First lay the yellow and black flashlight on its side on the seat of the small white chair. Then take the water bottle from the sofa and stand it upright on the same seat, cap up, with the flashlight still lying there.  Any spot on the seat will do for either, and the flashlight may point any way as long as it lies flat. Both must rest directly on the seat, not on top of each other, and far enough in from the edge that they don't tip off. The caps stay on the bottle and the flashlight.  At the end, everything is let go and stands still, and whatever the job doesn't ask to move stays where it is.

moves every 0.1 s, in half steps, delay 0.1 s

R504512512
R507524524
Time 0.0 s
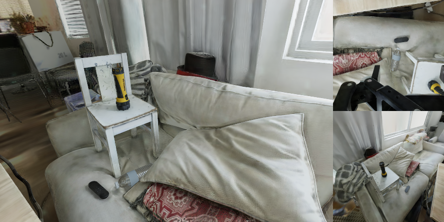C528 R444475341482598496430490571089e375404258

R515554556498508508500
R522582587498516516500
R525602609493528528500
R531612619489538538500
R537610625487544544500
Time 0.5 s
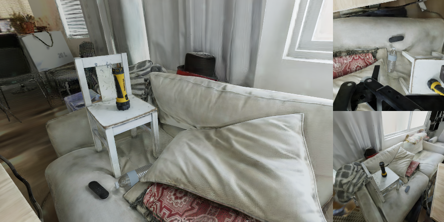C528 R446487351474597497437486576089e383401267

R543604627487548546500
R547602627487550546500
R549600627487550546500
R549600627487550546500
R549600627487550546500
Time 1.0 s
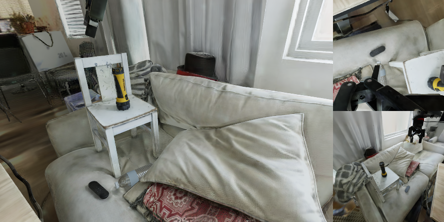C528 R450508372448585503467477592088e405402294

R547598625485548548500
R545598623485548550500
R541596623485546550500
R539596623487546550500
R533596625487546552500
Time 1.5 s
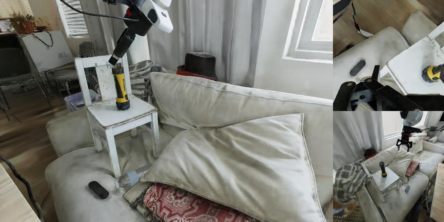C528 R456528393429569517504480598089e426417317

R529594627487546552500
R525594629489546552500
R521592629489546552500
R511592628489544550500
R503590630491542548500
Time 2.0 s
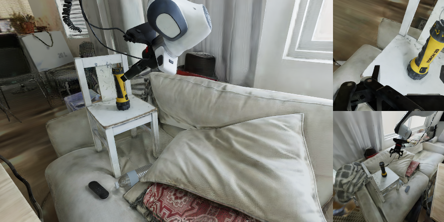C528 R459548415420548537538492592089e441439330

R489580620493532538500
R479572611495524528500
R480548586496516518500
R482528566496510510500
R495510542496506506500
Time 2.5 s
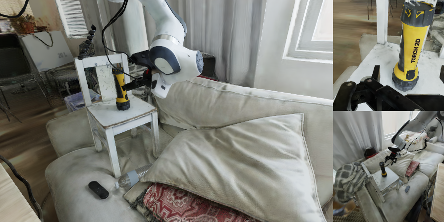C528 R453563432419533548553504585089e447457337

R505498530498506502500
R509496520
R510496516
R508498514
R508498514
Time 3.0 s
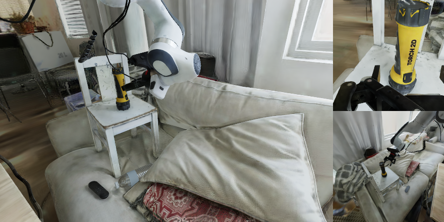C528 R453564435419533549553505584089e446460338

R506498512
R504500508
R502502506
hold
hold
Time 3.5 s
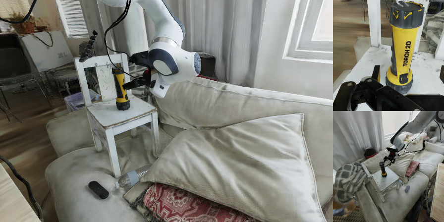C528 R454563436420533550555506583089e446460338

hold
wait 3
R490502504
R482506508
R459518519
R441528528
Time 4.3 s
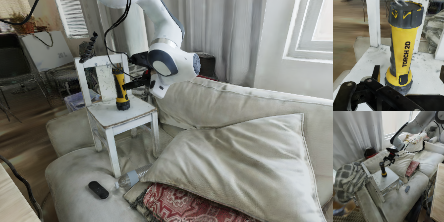C528 R452564438420532551555506583089e446461339

R433532532
R431534528
R443528521
R456522515
R470512505
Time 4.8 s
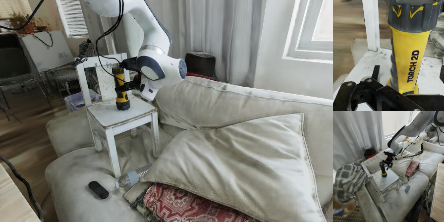C528 R441570445420533550555507583089e443464342

R482508500
R490504496502500500460
R494502494502500500460
R496500492502500500460
R496500494502500500460
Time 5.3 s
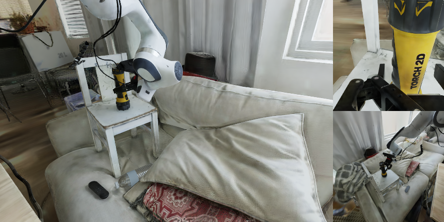C528 R438571446420533550555508583070e442464344

R496498494502500500460
R496498494502500500460
R496498494502500498460
R496498494502500498460
R498498494502500498460
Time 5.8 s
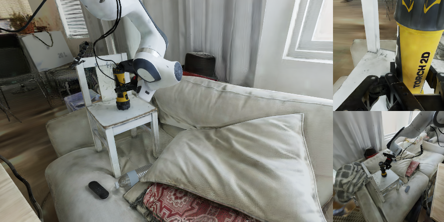C528 R438571446420532550555507583046e442464344

R498498494
R498498496
R498498496
R498498496
R500498496
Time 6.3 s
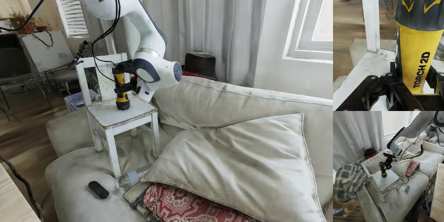C528 R438571446420532551555506583046e442464343

R500498496
R500498496
hold
hold
R500482498
R502464500
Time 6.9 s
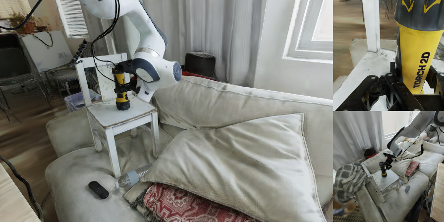C528 R438571445420533551556506583046e441463343

R500450504502488484490
R500436510505480466490
R498444514507470448490
R492456514510464438490
R486474512510462432490
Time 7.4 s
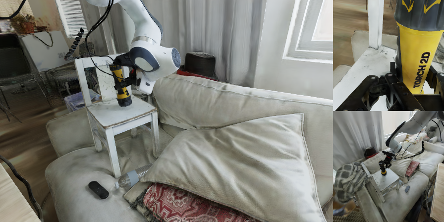C528 R438566446422544545548496587046e438457344

R486490510510460430490
R488502508510460430490
R492506506510460430490
R496510506512460430490
R498512508512460430490
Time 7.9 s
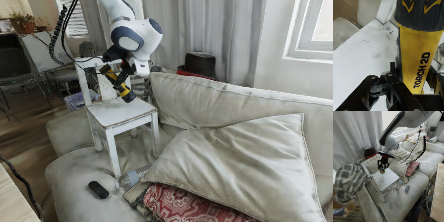C528 R435568448439573531520476595046e425446347

R498514508512460430490
R498516510512460430490
R496518510510458430490
R496520512510458432490
R498522514512458432490
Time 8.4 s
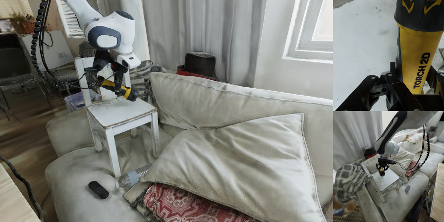C528 R434575449469592525485469594046e411442351

R498524516512458430490
R500526518512458430490
R499528522512458430490
R501540526510464440490
R503550528509470448490
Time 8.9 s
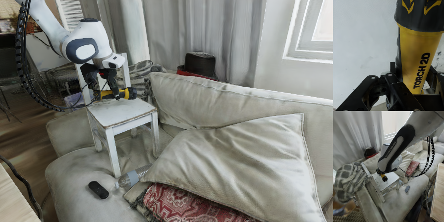C528 R432582448503596527452478585046e397443354

R507550528507478464490
R511546530507486478490
R513532532504492488490
R513520538506494492490
R511514538504494494490
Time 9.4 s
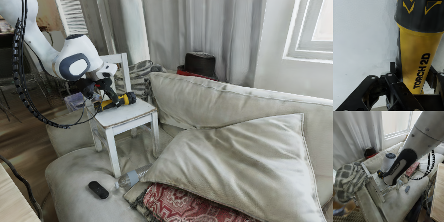C528 R431591446516594529441485579046e389450358

R511514538504494494490
R509514538504494496490
R509514538504494496490
R509514538504494496490
R509514536504496496490
R507514534502496496490
R505514530
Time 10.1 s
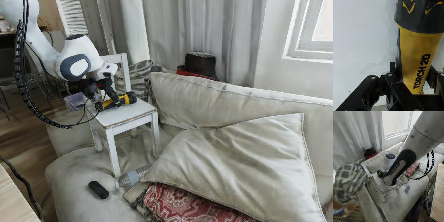C528 R431591448517594530440485579046e389451358

R503514526
R503514524
R501514522
R501512522
R501512522
R500506510500498500533
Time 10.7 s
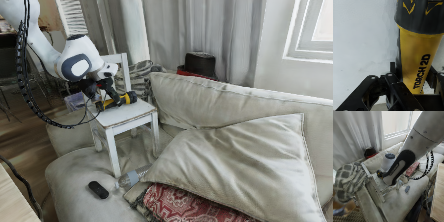C528 R432591449517594531440485578046e389452358

R500500500500500500534
R500500500500500500533
R498496502500500500525
R494482512502498500515
R489468522504496498505
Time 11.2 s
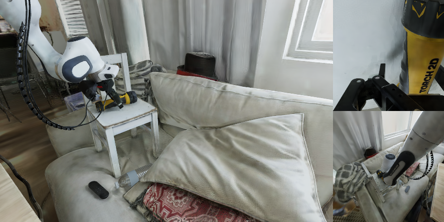C528 R433593447518594530440486579076e389452358

R484426498
R477386471
R482380412498498504500
R490390360494500506500
R505428318492500510500
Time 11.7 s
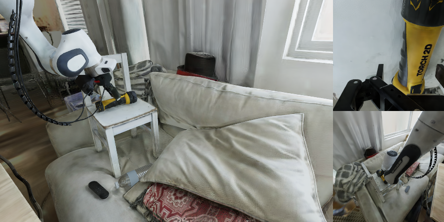C528 R433584444519593531440486579079e390445355

R515460298492502512500
R521484294492502512500
R527490299494502512500
R529502309494500510500
R531510319494500510500
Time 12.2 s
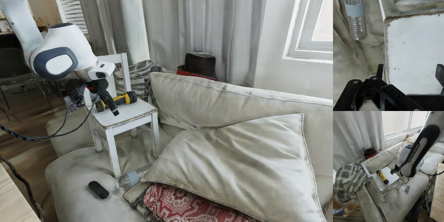C528 R439583407515596524443488582079e405431344

R532546345494500508500
R531578369496500508500
R526622421496500508500
R521660465496502508500
R518684510
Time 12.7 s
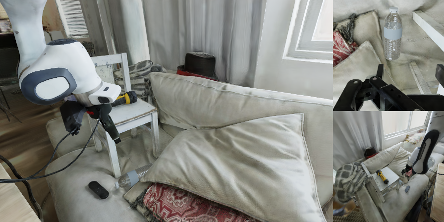C528 R446596378510598518446490583079e428436338

R519696545
R523680555
R527662551
R529620543502498494500
R527584539502496494500
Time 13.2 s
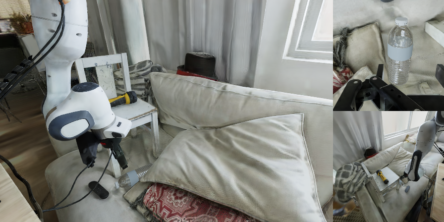C528 R447627380506598517447489584079e438463346

R523546533502496494500
R519520529502496494500
R517506522502496494500
R516498518502496496500
R514498516
